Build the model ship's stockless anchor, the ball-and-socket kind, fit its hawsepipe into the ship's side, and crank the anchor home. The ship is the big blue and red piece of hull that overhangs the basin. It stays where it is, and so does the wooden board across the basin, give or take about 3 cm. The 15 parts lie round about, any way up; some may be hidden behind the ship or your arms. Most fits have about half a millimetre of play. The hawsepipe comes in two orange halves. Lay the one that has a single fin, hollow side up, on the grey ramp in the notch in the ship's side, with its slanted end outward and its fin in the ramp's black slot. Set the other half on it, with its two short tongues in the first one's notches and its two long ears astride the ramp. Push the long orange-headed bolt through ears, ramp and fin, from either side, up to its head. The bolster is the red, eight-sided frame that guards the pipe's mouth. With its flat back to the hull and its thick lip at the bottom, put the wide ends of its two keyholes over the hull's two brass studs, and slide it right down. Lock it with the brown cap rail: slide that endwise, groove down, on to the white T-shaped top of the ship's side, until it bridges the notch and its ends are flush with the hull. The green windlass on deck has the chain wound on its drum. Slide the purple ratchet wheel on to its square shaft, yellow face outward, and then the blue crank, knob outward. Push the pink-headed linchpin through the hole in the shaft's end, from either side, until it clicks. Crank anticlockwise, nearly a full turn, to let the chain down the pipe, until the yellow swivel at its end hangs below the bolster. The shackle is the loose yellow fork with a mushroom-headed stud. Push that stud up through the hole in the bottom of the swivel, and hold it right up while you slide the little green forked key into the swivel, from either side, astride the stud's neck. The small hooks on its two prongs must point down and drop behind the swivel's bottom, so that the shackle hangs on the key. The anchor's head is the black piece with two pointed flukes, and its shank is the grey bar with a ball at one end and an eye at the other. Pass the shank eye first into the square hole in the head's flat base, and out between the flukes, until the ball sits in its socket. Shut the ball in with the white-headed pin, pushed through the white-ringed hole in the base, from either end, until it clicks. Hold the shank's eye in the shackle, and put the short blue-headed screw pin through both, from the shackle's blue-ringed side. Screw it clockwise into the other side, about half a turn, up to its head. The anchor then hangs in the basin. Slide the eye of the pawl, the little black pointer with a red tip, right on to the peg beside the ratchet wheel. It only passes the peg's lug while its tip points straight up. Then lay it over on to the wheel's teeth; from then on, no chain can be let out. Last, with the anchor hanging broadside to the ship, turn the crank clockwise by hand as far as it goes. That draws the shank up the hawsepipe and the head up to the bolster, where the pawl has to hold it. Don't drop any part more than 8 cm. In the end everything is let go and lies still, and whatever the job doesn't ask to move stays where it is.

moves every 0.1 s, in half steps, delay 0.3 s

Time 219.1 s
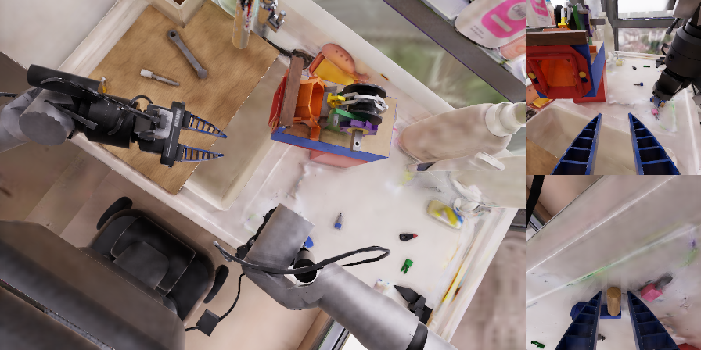C580 R545690234526597496459515590032e564585198 L504650281597517483483500402033e376651270

R500500497500500500485
R500500500500500500485
hold
hold
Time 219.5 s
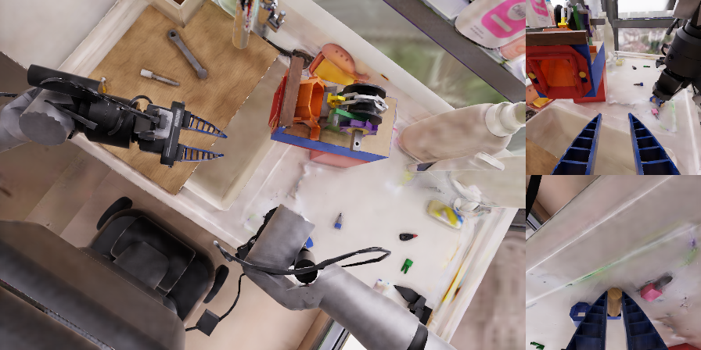C580 R545690234525597497459514590016e564585197 L504650281597517483483500402033e376651270

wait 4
R507468518504506505490
R514436535509514508490
R528440563518522509490
R528462570519526513490
R523480551513518510490
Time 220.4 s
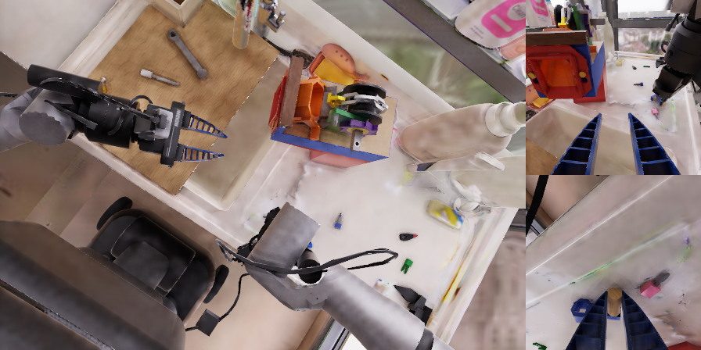C580 R545686235523597496461513591016e564583196 L504650281597517483483500402033e376651270

R523480551516520510490
R518478558519526516490
R523476561518530518490
R517478557517530520490
